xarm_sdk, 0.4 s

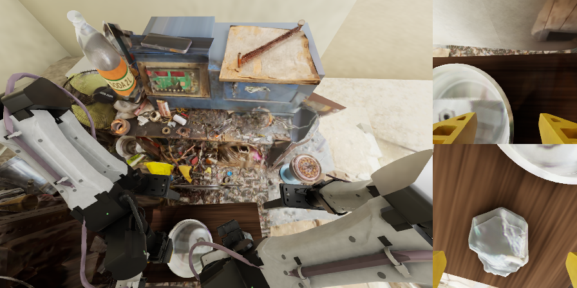R -173 -39 25, -5 11 -99, 89 46 1, 93. L -212 184 58, -55 -17 -82, -12 98 -12, 48. Camera -81 -2 586, 43 7 -90, 8 -100 -4
right.set_servo_cartesian([-172.9, -39.3, 25.5, 179.4, -6.9, 117.3])
right.set_gripper_position(840)
left.set_servo_cartesian([-212.1, 184.3, 57.7, -171.4, -34.3, -177.9])
left.set_gripper_position(433)

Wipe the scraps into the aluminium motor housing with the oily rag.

right.set_servo_cartesian([-177.5, -59.7, 18.5, 180.0, -3.5, 121.5])
right.set_gripper_position(847)
left.set_servo_cartesian([-207.2, 180.5, 46.8, -171.4, -33.7, -175.2])
left.set_gripper_position(428)
